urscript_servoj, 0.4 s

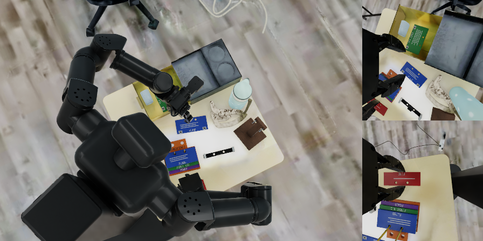R joints -63 -37 148 -126 32 53 37, 99 -177 13, 0 0 -100, 45 89 0, 50. L joints -53 38 -92 -102 135 16 71, 303 79 93, 0 -1 -100, 4 -100 1, 78. Camera 9 -213 1981, 14 14 -98, 69 -72 0
servoj([-1.1004, -0.6468, 2.5838, -2.1961, 0.5635, 0.9186, 0.6526]) # right
rq_move(135) # right
servoj([-0.9249, 0.6588, -1.6033, -1.7799, 2.3555, 0.2726, 1.2390]) # left
rq_move(65) # left

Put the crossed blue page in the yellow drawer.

rq_move(165) # right
servoj([-1.0120, 0.5576, -1.6711, -1.6803, 2.3053, 0.5244, 1.1755]) # left
rq_move(66) # left
